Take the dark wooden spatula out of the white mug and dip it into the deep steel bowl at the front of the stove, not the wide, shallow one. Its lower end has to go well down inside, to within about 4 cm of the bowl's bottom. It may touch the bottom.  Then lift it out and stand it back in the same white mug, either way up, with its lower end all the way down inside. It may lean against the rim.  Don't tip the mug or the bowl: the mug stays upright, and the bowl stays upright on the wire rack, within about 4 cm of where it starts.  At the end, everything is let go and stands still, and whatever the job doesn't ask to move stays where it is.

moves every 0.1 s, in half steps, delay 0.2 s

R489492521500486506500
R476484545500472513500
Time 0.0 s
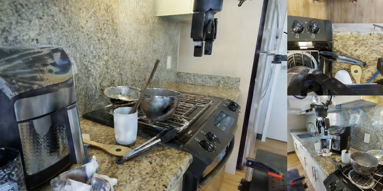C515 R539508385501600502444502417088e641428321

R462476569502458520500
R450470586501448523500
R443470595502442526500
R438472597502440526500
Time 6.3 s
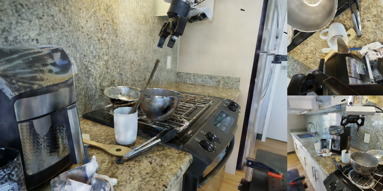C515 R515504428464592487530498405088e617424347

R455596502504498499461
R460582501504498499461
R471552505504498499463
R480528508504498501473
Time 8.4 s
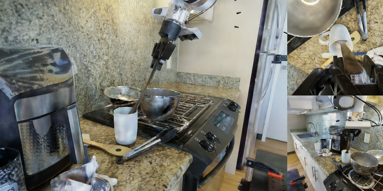C515 R508520427465593488531499405043e608425349

R506474502500500500471
R508452503500500500473
R509418503500500500473
R514392503499500497473
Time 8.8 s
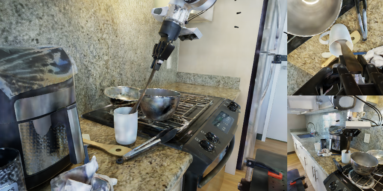C515 R508520427464593488531499405027e608425349

R521374501
R525370500
R525372500497504495490
R525376500498504493490
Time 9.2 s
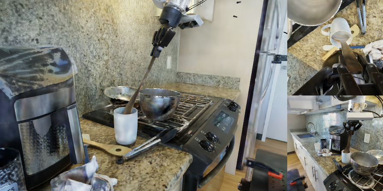C515 R507506428462592487532500405027e611424348

R539378515498504493490
R552378532499504491490
R581400565499506491490
R602422591499506491490
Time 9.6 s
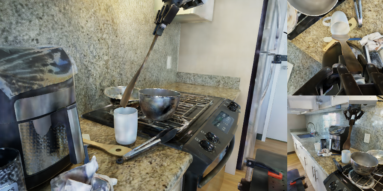C515 R510487429461591487533501406027e615424347

R617454611499504491490
R619478623499502489490
R610500624499500491490
R602512623497500491490
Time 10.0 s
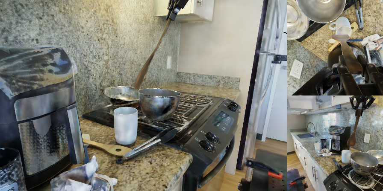C515 R524475441461591488530501405027e616424349

R587522610497498491490
R576526600497498491490
R555522575498498493490
R540518556498498493490
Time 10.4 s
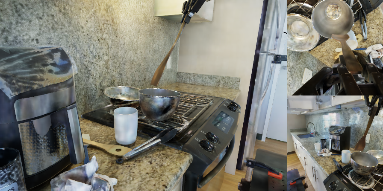C515 R541476459461592489530501405027e610426355

R523508531496498492490
R512500515496498494490
R506496506496500494490
R506494502
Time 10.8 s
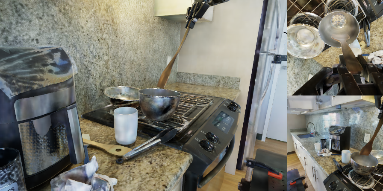C515 R547479467463592489530501405027e604428360

R506496500
R509496499
R506498500
R504498501
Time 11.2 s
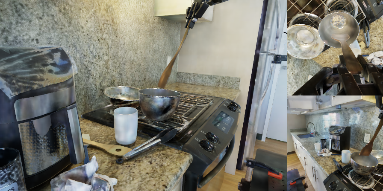C515 R547479467464592488531500405027e603428361

hold
hold
hold
hold
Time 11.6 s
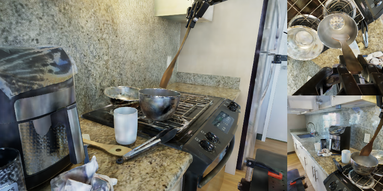C515 R547479468465593487531498405027e602429362

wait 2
R490530499
R479560499
R477604501
R474636502
R479644499
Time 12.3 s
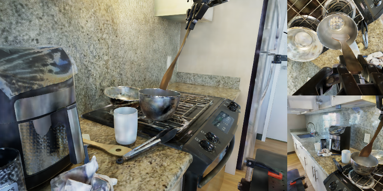C515 R547482468465593486530497405027e601429362

R485638495505496504490
R490608492505494504490
R492580491506494506490
R494546492506494506490
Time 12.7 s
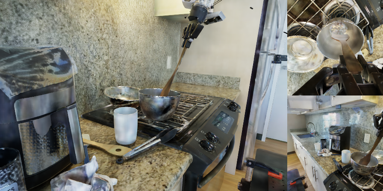C515 R545502469466593486528495404027e599430363

R494522494507496504490
R494510494507496504490
R492504493507494504490
R492504493505494504490
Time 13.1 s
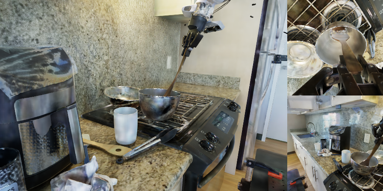C515 R545509469466593486528496404027e598430363

R492504491505494504490
R494504492505496504490
R497502491
R499498491
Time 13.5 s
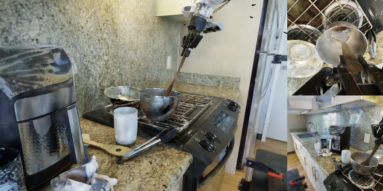C515 R544510469466593487530497405027e598430363

R500496494
R501496496
hold
hold
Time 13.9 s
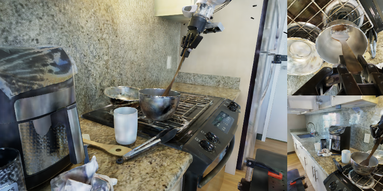C515 R544510468464592487531499405027e600429362

R503504503
R503504503
R503502503
R503502503
R503502505
R501502504
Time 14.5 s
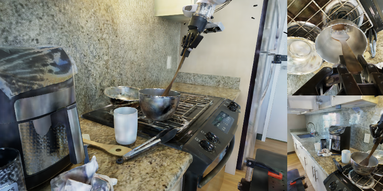C515 R544510467464592487531499405027e600429361

R501502504
hold
R499474504
R497446501
R492398493
R486360480
R470336456
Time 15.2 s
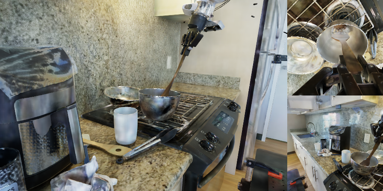C515 R544507468464593489531500405027e601429361

R459332440
R440354414
R427380397
R411426381494502498490
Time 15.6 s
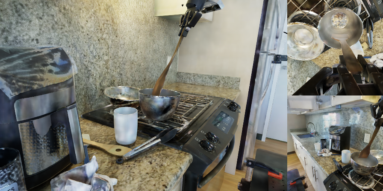C515 R538485464464593489532501405027e603427359

R404462371494502498490
R405508369494502498490
R410542373
R427568391
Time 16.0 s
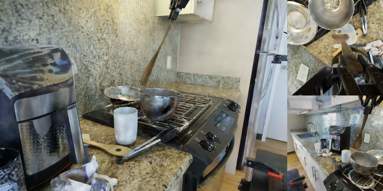C515 R523473448464593489532501405027e607426353

R447580408
R470572433
R487558451
R502534469
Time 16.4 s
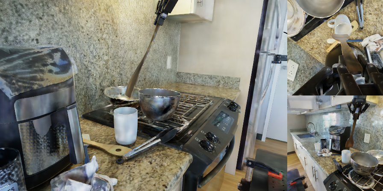C515 R510482434465593488533500406027e610424349

R509514480
R511500487
R508496488
R508496490
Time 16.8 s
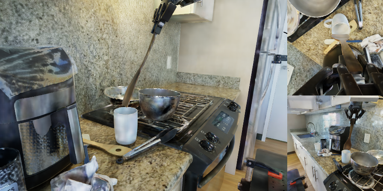C515 R508488430465593488533500406027e611424348

R505498491
R502500494
hold
hold
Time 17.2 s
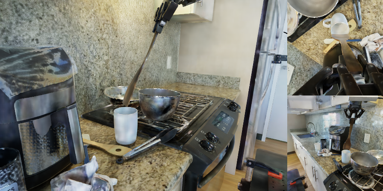C515 R509487429464593488531499405027e613424347

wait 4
R499516502
R498532499
R497550497503498499490
R496562494
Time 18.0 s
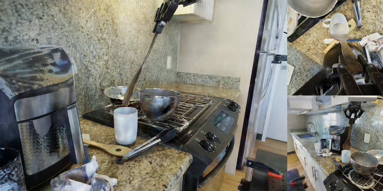C515 R509488428464592488531499405027e613424347

R494576494
R494588494
R493598496502494501490
R491602497501494503490
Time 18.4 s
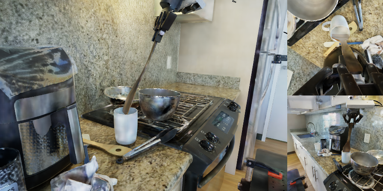C515 R508497427465593489530500404027e613424347

R490592499501494504490
R490582499499494504490
R491562501499496504490
R491544503
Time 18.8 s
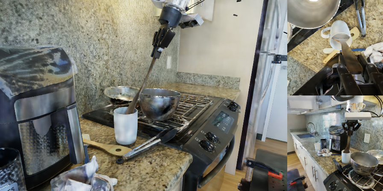C515 R508511427466593490530501405027e611424347

R491526503499496504490
R492512504499496504490
R493506502499496504490
R495504503499496504490
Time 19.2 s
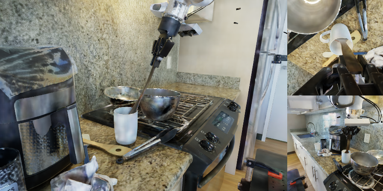C515 R507517426466593490530501405027e609424348

R495504503499496504490
R495504503499496504490
R494504504
R496504505
R500502506
